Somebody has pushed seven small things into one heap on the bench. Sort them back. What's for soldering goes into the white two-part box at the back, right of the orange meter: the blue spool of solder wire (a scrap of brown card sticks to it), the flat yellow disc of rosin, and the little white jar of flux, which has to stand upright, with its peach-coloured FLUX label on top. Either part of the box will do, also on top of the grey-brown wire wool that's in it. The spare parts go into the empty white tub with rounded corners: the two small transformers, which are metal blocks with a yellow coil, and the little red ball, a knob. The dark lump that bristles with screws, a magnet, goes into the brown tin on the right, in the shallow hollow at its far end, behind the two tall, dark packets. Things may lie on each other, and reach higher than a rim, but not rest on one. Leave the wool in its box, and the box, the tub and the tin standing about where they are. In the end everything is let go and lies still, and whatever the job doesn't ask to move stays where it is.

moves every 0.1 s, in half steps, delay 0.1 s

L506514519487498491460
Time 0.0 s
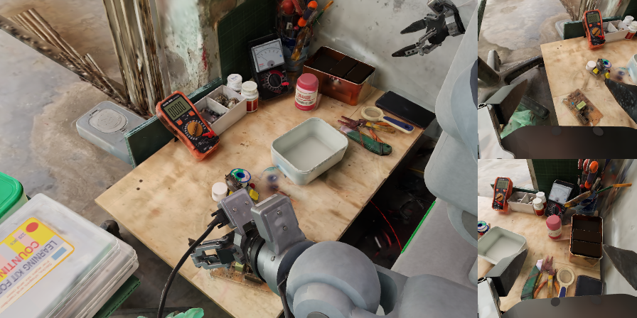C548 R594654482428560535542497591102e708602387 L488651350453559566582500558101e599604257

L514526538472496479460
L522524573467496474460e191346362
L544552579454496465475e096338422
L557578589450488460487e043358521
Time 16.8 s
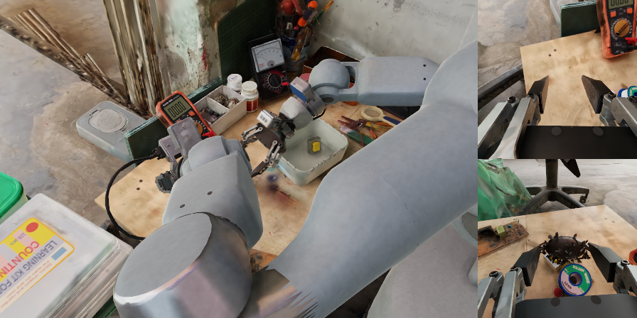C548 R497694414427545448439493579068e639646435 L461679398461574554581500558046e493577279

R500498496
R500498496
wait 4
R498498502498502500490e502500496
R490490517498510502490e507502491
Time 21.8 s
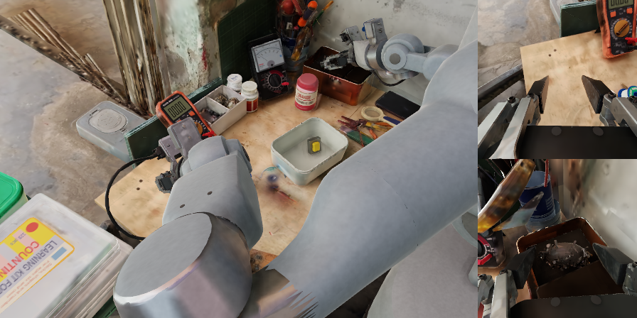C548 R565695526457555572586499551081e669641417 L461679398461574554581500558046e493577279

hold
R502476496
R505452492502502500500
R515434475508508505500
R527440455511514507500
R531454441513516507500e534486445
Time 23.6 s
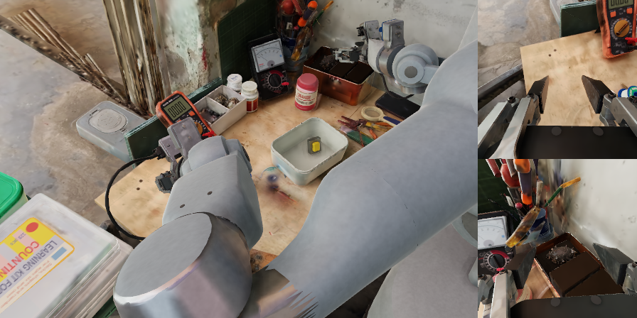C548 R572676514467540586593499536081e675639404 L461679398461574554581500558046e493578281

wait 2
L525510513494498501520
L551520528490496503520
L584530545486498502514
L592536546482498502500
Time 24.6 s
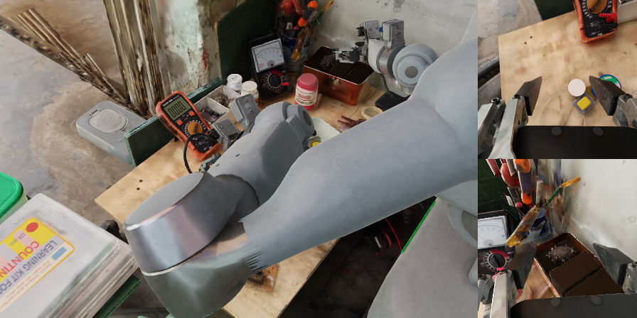C548 R572676514467540586593499536081e675639404 L488689413453580536577518561066e488597308

L576532544486498502500
L565530535485498504500
L546524525488496503500
L536520518492498501500
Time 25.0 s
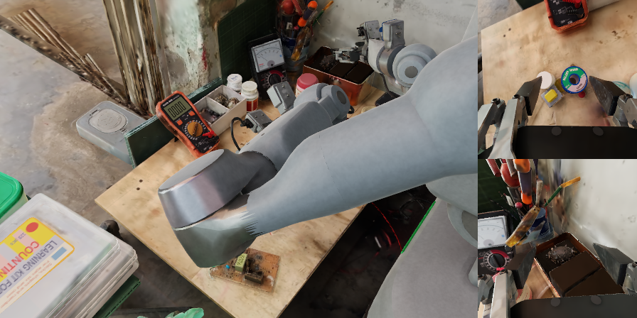C548 R572676514467540586593499536081e675639404 L502695421451583528576525560066e491608325

L511510507
L504506500
L497504494
L498504496
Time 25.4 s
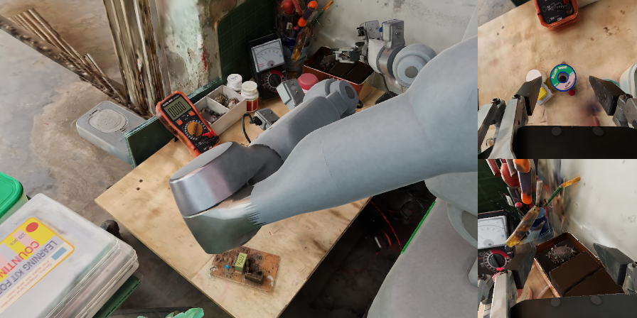C548 R572676514467540586593499536081e675639404 L504696423450583527576526560066e493611329

L498502496
hold
hold
hold
hold
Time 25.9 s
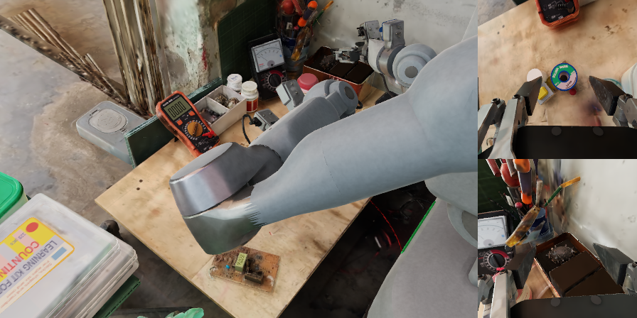C548 R572676514467540586593499536081e675639404 L503696422450583526575526560066e493611329

L492524501498500502500
L483546504
L482554502
L480548502
L486536502
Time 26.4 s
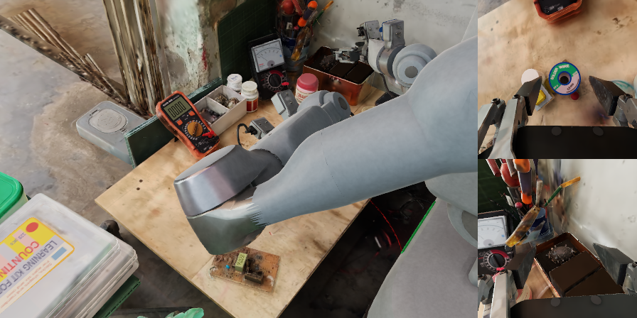C548 R572676513467540586593499536081e675639404 L500705423450583525575527560066e494612330

L490524501
L494514503
L496508504
L498504504500500502460
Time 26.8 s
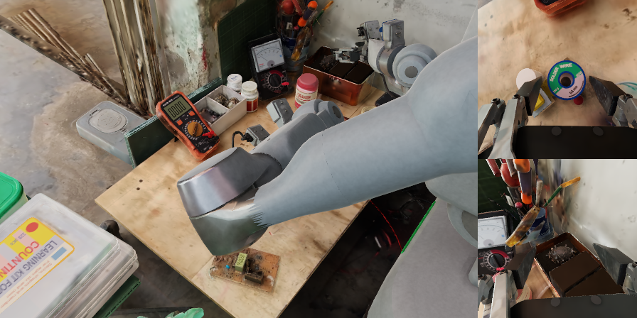C548 R572676513467540586593499536081e675639404 L498709423450583525575528560066e495613330

L500502504500500502460
L502500502500500500460
L500500502500500500460
L500500502500500500460
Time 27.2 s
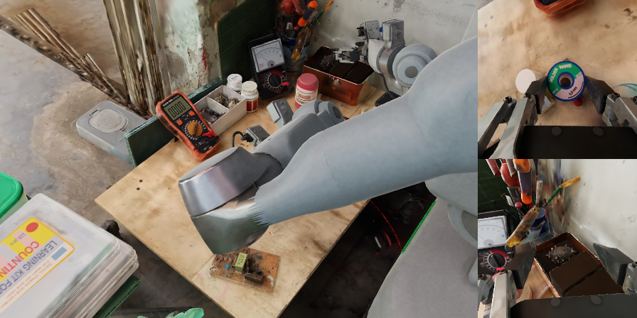C548 R572676513467540586593499536081e675639404 L498709423449582525575528560051e495614331

L500500502500500500460
L500474504
L500446504
L494424519
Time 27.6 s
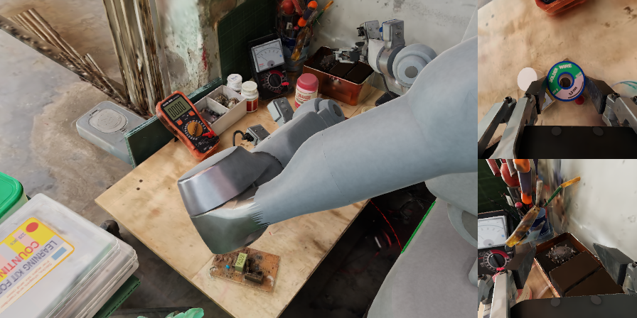C548 R572676513467540586593499536081e675639404 L499705422449583524575529560051e494612331

L493422529
L491436531
L493452529
L496474518
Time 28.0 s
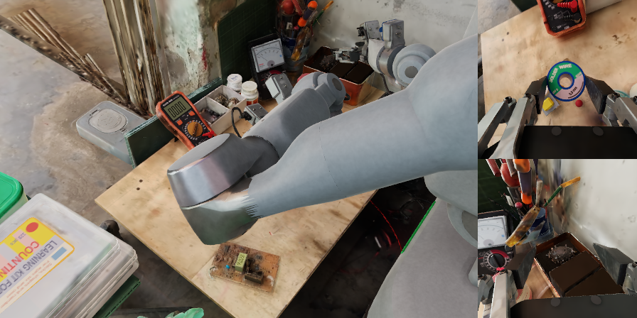C548 R572676513467540586593499536081e675639404 L497694427449583524575529560051e492609332

L499488510
L500494504
L500496504
L500496504
L500496504
L498496502
hold
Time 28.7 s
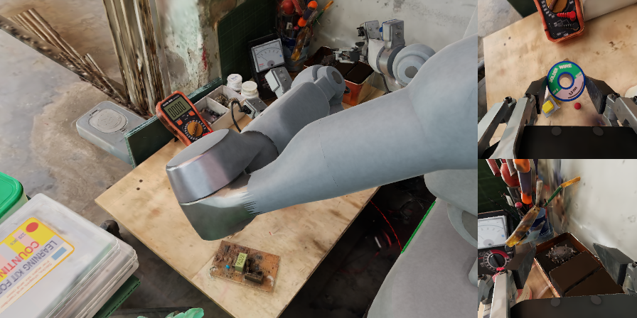C548 R572676513467540586593499536081e675639404 L497692428449582525575528560051e491608333

hold
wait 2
L484494535503516494490
L472488569507532489490
L446484589509538489490
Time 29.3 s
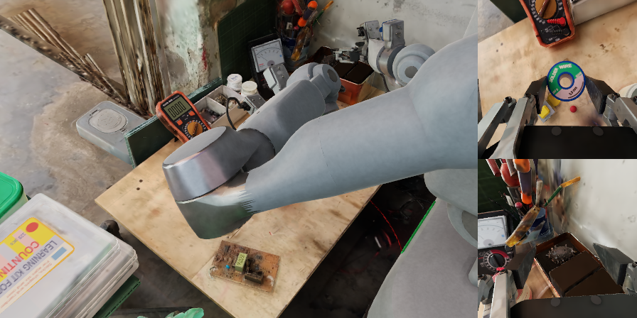C548 R572676513467540586593499536081e675639404 L496691435457584533583523550051e489604333

L443490598507542487490
L437494600507542487490
L435498602507542487490e479432548
L435502600507544487490e487434569
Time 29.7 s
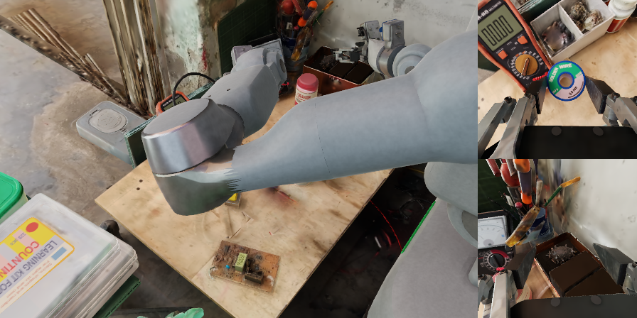C548 R572676513467540586593499536081e675639404 L489690457483585550598508519051e485594338

L427500601507544489490
L434522573505530490490
L444540550503518494490
L468554517500508498490
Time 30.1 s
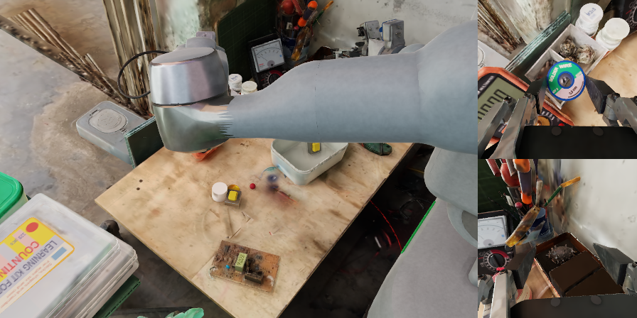C548 R572676513467540586593499536081e675639404 L480692474505582556600499493051e486588351

L482552500
L495538493
L502522498
L502510500500500500514
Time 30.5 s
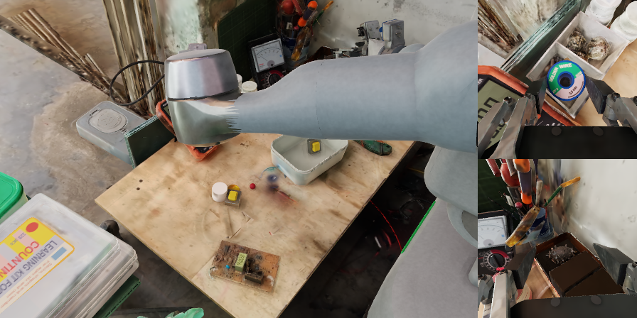C548 R572676513467540586593499536081e675639404 L478699475504583556600500493051e489591356

L502508498498500500507
L502506498500500500505
L500504498
L500506496
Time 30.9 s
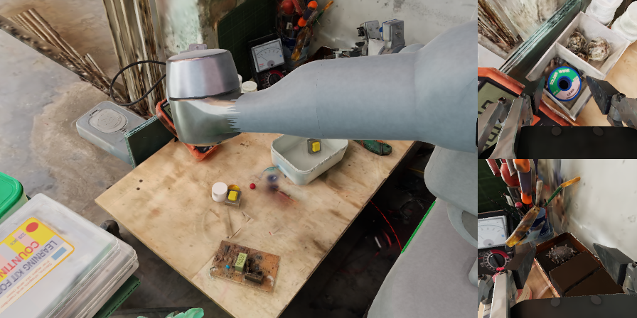C548 R572676513467540586593499536081e675639404 L478699475504582556600500493058e489591356

L502506496
L502504498
hold
hold
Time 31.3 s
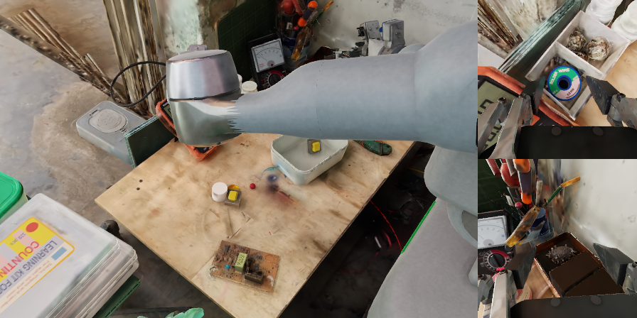C548 R572676513467540586593499536081e675639404 L478699475504582556600500493058e488590355

hold
L500476498
L500448498
L505442476498482500500
L517452452496464498500
L544482426493456493500
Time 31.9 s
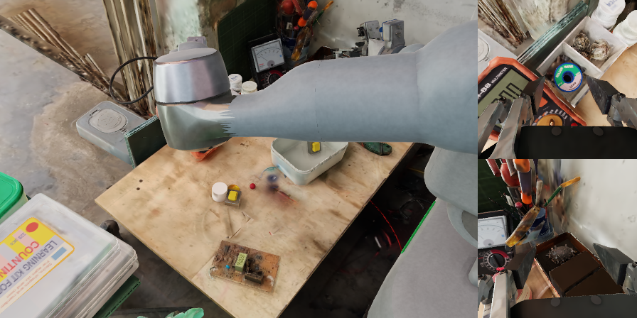C548 R572676513467540586593499536081e675639404 L476692469497584554600501505058e486588349

L553500421493452491500
L553508417495450491500e500528442
L545508414495450493500e503522452
L541508414492450495500
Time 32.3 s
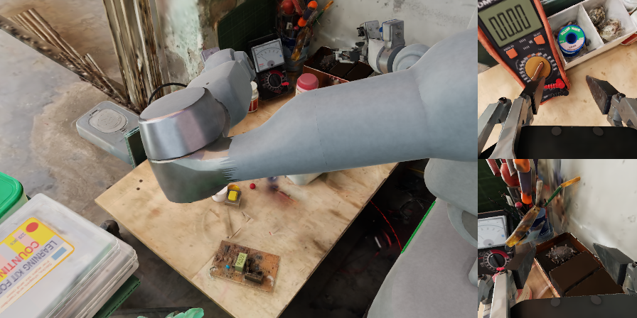C548 R572676513467540586593499536081e675639404 L482693452481587545591498542058e485594335

L543510414493448493500
L541508416493448491500
L537510416493448493500
L535508415492446495500e523544474
